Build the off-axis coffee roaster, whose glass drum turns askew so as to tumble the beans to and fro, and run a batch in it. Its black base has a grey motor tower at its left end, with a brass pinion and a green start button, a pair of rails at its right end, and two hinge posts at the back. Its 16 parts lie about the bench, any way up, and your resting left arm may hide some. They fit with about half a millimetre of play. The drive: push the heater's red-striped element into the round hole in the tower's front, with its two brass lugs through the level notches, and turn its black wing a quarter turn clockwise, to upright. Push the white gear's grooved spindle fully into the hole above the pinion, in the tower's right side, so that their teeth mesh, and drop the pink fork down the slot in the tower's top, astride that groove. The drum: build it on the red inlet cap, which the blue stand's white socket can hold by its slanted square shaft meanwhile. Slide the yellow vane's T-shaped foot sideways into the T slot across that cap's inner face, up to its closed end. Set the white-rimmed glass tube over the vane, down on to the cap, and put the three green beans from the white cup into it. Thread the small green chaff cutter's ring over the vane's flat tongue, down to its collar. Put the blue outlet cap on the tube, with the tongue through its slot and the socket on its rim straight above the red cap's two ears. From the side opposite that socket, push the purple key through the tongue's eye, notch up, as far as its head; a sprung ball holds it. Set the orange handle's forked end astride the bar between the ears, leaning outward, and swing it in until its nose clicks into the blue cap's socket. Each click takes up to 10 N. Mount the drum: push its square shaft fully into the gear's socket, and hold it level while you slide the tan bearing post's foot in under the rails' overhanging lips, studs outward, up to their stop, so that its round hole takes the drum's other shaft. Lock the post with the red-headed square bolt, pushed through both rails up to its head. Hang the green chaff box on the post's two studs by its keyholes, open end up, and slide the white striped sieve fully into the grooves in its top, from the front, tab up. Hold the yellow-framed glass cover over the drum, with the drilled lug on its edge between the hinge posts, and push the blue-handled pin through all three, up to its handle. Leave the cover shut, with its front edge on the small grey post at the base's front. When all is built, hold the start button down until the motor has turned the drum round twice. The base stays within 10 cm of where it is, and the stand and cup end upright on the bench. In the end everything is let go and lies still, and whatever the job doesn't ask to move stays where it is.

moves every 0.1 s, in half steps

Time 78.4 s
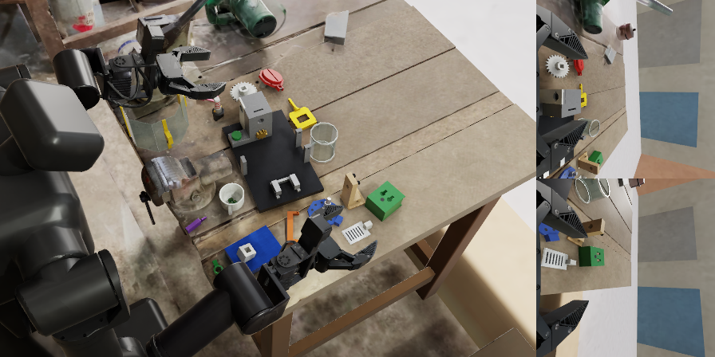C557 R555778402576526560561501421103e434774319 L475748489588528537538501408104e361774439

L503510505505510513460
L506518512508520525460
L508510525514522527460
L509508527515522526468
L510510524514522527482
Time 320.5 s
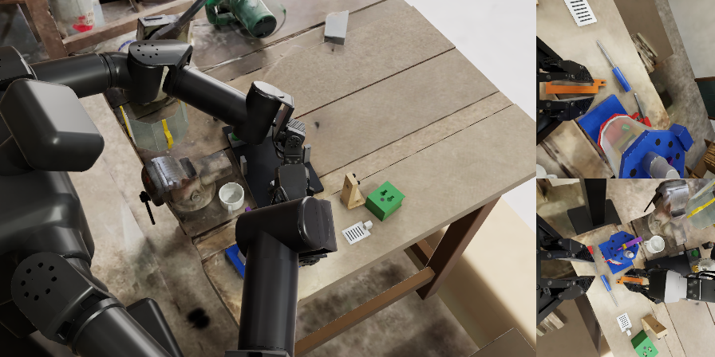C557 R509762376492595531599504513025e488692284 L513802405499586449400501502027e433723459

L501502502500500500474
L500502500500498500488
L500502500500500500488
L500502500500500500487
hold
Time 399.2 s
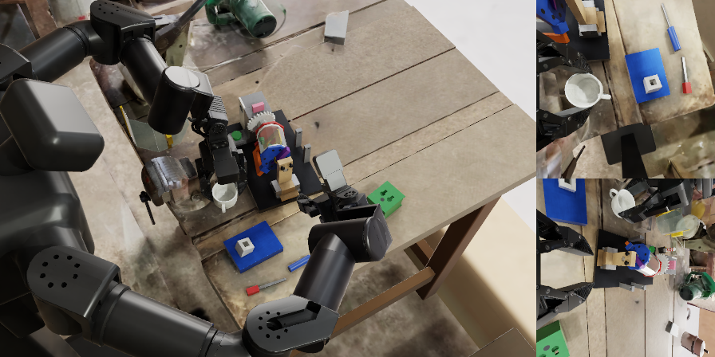C557 R525780422475573564589493544050e499709310 L474792426505599484404500473060e411719485

L464476447
L461490446498502501490
L469494457
L482506469
L488514477
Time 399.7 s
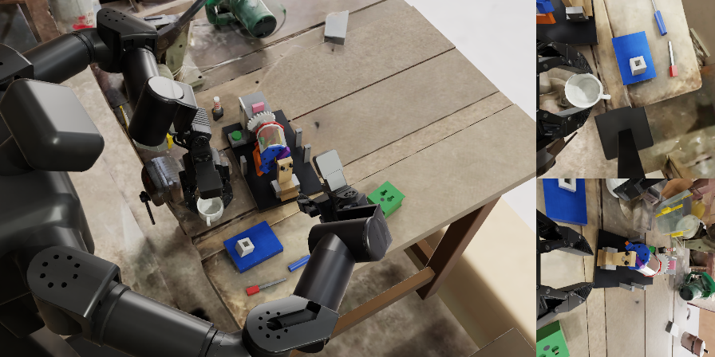C557 R525780422475573564589493544050e499709310 L466790415504599484403500474060e414723481

L487518479
L490514485
L492512488
L495510489
L495508489
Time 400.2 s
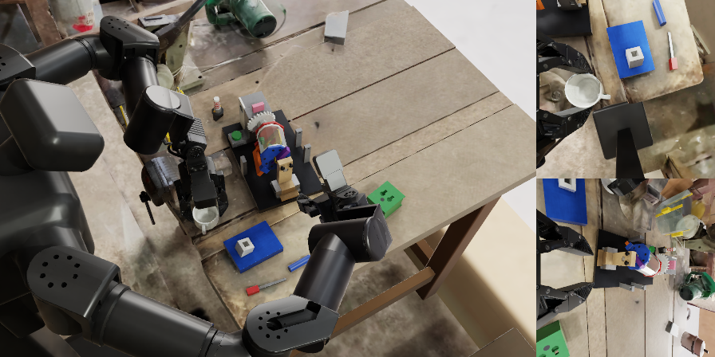C557 R525780422475573564589493544050e499709310 L463794412504599483403500474060e414726479

L495508489e504498498
L495508491e504498498
L503500496
L506498499
L504496500
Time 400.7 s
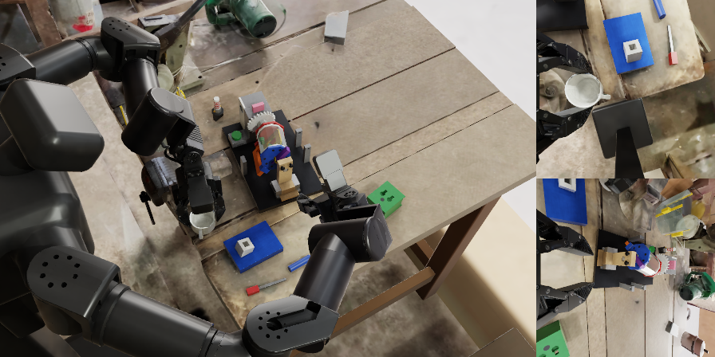C557 R525780422475573564589493544050e499709310 L461796411504598483403499475060e415727479

L507496501
L507494501
L507494501
L505494502
L504494500
L504496500
L507494501
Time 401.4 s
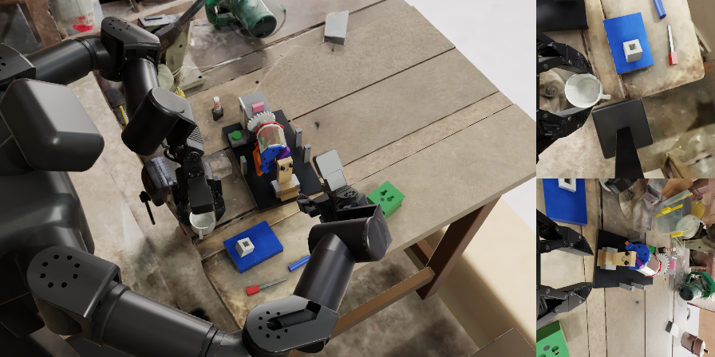C557 R525780422475573564589493544050e499709310 L461796411504599483403499474060e415726479

L507494501
L507494501
L505496502
L504496500
L504496500
L504496500
L503496501
L503496501
L503498501
L503498501
L503498501
L503498501
L503498501
hold
L503504501
L501510502498500501490
L499516503
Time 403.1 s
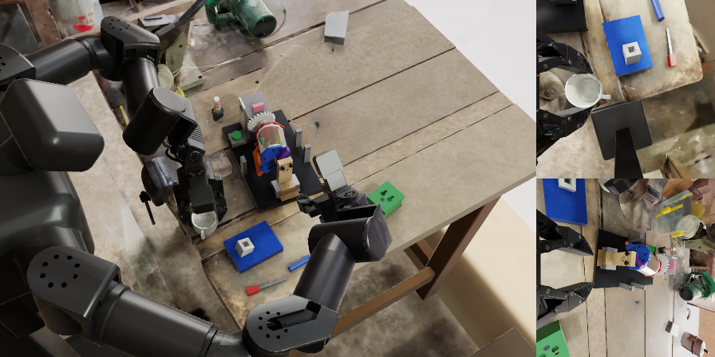C557 R525780422475573564589493544050e499709310 L462797411504598482403500475060e415726479

L497518504499500503490
L499518503
L499510503
L496506502e503492501
L497504499e504492500
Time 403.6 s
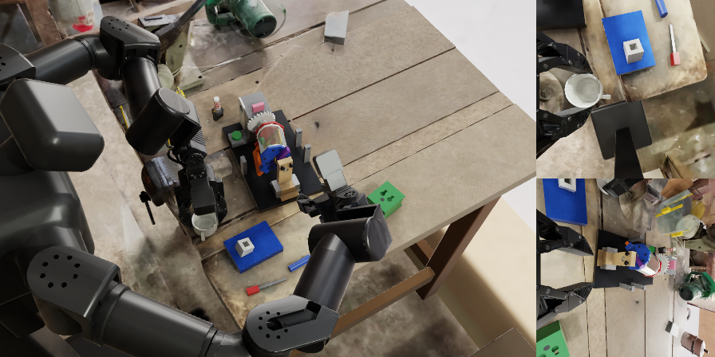C557 R525780422475573564589493544050e499709310 L462799411504598482403499475061e414726480

hold
L499502503501502502514
L498502501501502502514
L498500501501500502512
L497500499500500500505
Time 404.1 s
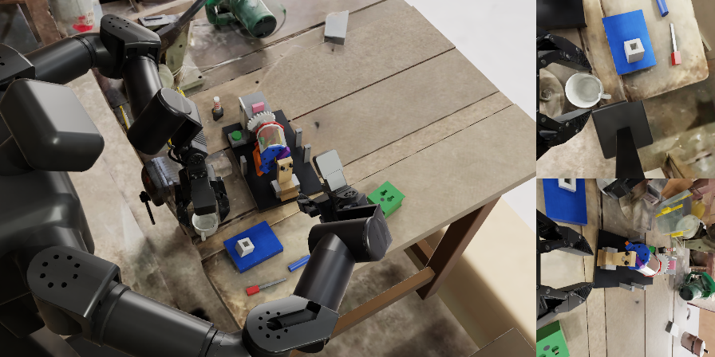C557 R525780422475573564589493544050e499709310 L462799411503598482403499475072e415725480

hold
hold
hold
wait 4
R486504482497484495486 L499488503
R475506463495468489486 L500474504
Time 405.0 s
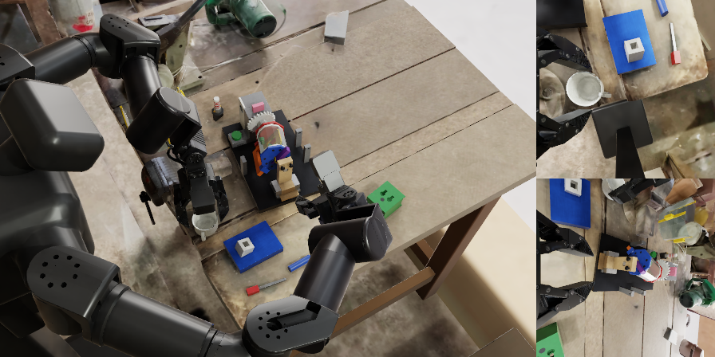C557 R523781419471574560585491552043e498709310 L462798411503598482403498475073e414725480

R474508453492466488489 L508458507
R476508452492466488500 L514448511498500496500
R476508456494468488500 L534442510494500488500
R478508462495470489500 L549444509489498483500
R483504471496478493500 L542458508491498487500
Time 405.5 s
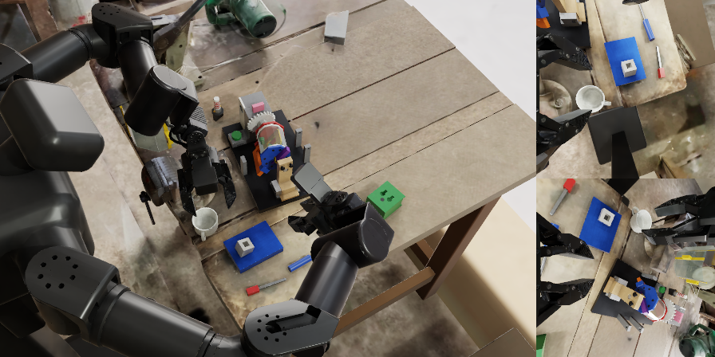C557 R517783409464580547566487574036e498708308 L467787412509597478403503475073e413720483

R484504472495480491500 L547462508490498485500e483472520
R480506465495474489500 L555458506486500482500e480474522
R480504470496476493500 L556458514489498483500
R482504469496478493500 L553462511489496483500
R480506465495474491500 L556458505486498482500
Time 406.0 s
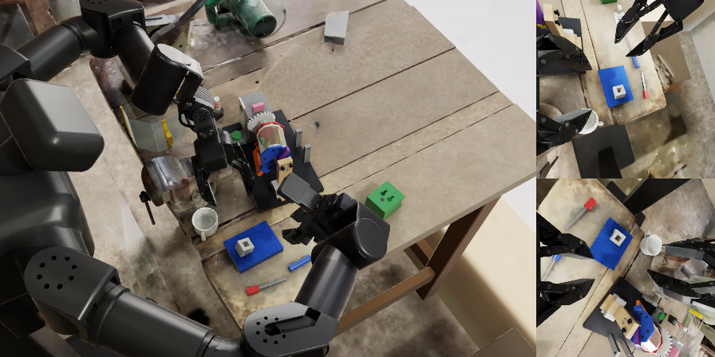C557 R512784401461585536549486586036e498707306 L480777413523592468405515474073e408717487

R481504471494476492500 L550466506487498484500
R478506466493474490500 L525484505495498494500
R473506460495466489500e497506490 L506498504
R470508455494464488500e496506488
R469508457495466489500
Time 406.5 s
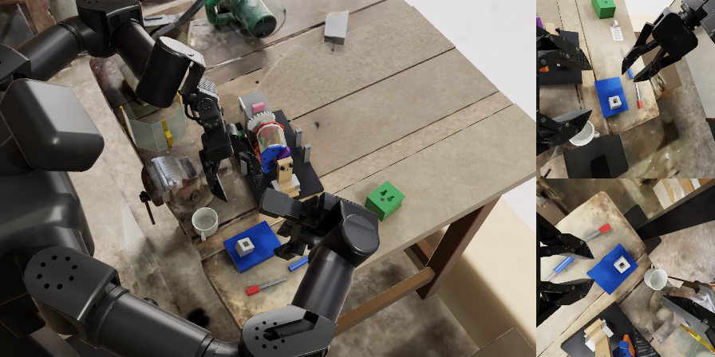C557 R505786390463591518519488598036e497706305 L486773414529588463406519472073e406717488

R468506455495464489500
R472506454494464488500
R469506453494464488500
R469506453492464488500
R470506455492464488500
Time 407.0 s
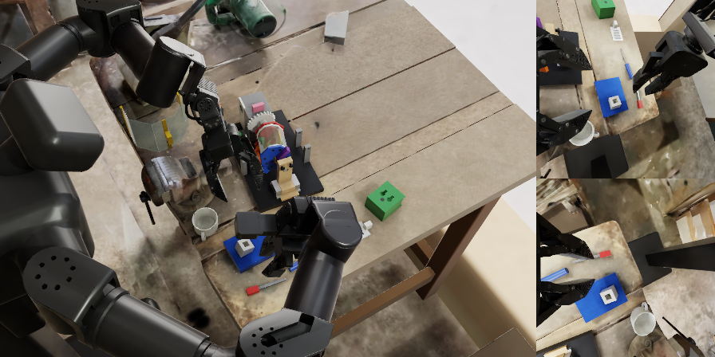C557 R499788379469595503488493599036e497705302 L486773414529588463406519472073e406717488

R474506462495468489500
R482504473496478493500
R486510480497486495500
R487516484498490496500
R487516487497492499500
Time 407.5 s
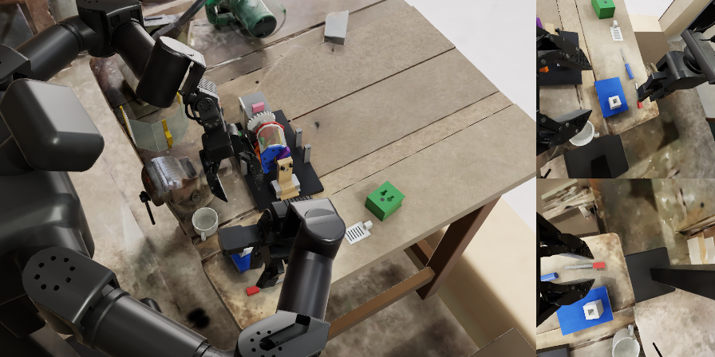C557 R494790373476597494469498595036e496705301 L486773414529588463406519472073e406717488

R489516488497492499500
R490514489499492498500
R488514490499494498500
R488512490497494499500
R488512490
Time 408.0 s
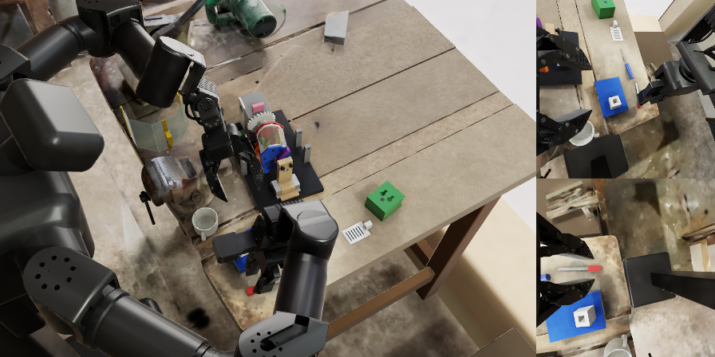C557 R493793370479597491464500593036e496706300 L486773414529588463406519472073e406717488

R492510493e498512496
R496506496
hold
hold
hold
R496512497500498500500
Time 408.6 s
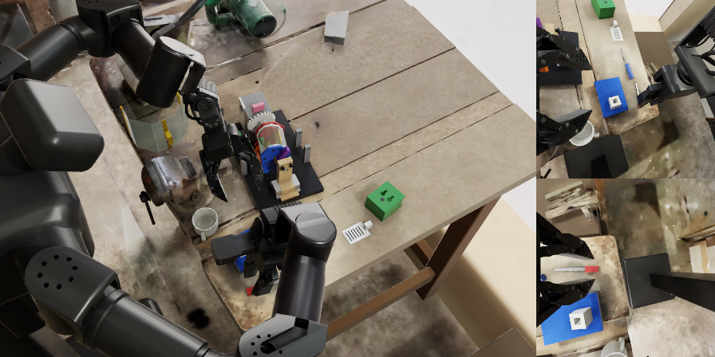C557 R492794370479597491463501593036e496707300 L486773414529588463406519472073e406717488

R494522496
R491524496
R491522496
R493514499
R495512498
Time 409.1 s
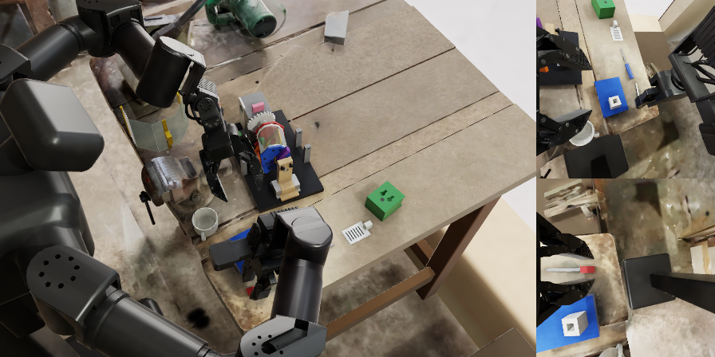C557 R491798369479597491462500593036e496709300 L486773414529588463406519472073e406717488

R495516498
R495518498
R495518498
R495512498
R496506497500500500464
